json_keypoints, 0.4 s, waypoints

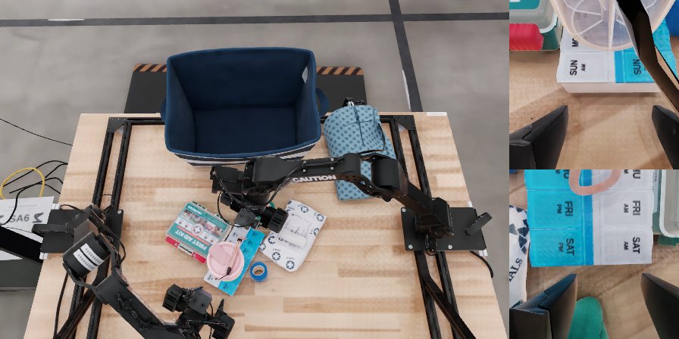R 20 31 51, -18 17 -97, 48 87 6, 44. L -181 134 35, 61 -30 -73, -48 -88 -4, 58. Camera -286 7 1015, 43 1 -90, 0 -100 -1
{"right": {"points": [42.0, 10.3, 167.3, 4.8, 2.8, 49.0, 35.9, 58.9, 53.1]}, "left": {"points": [-255.1, 170.1, 122.8, -200.2, 99.2, 34.0, -162.7, 168.1, 36.7]}}

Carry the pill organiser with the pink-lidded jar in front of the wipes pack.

{"right": {"points": [39.2, 10.9, 150.0, 1.8, 3.6, 31.8, 33.1, 59.4, 35.8]}, "left": {"points": [-242.7, 163.9, 114.3, -187.9, 92.4, 25.9, -150.4, 160.7, 28.4]}}
